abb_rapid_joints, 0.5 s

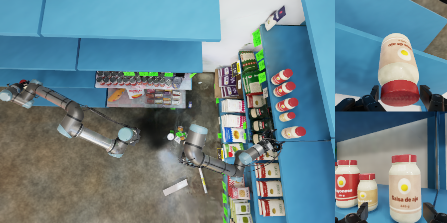R joints 0 -103 122 -199 -40 -180, 338 -748 476, 77 -64 0, -64 -77 0, 88. L joints 172 -34 34 -122 -114 33, 109 1258 174, 48 43 -77, -67 74 0, 69. Camera -18 -3 1656, 21 2 -98, 33 -94 5
T_ROB_R: MoveAbsJ [-0.2,-103.4,122.4,-198.6,-39.6,-179.9], vmax, fine, tool0;
T_ROB_R: g_MoveTo 87.5;
T_ROB_L: MoveAbsJ [172.2,-33.8,33.9,-122.4,-114.4,33.2], vmax, fine, tool0;
T_ROB_L: g_MoveTo 69.3;

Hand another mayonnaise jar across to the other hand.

T_ROB_R: MoveAbsJ [-3.0,-102.8,122.0,-199.4,-38.9,-179.9], vmax, fine, tool0;
T_ROB_L: g_MoveTo 29.5;
